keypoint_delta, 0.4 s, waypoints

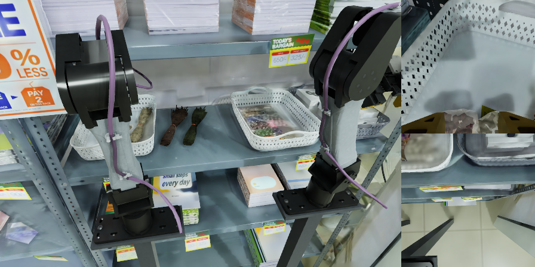R 462 294 536, -7 88 47, 99 1 14, 93. L -303 394 680, -44 53 72, 86 2 51, 31. Camera 521, 0 59 81, 100 0 0

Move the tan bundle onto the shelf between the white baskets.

R500500500500500500500500500 L501501500495502495508502503
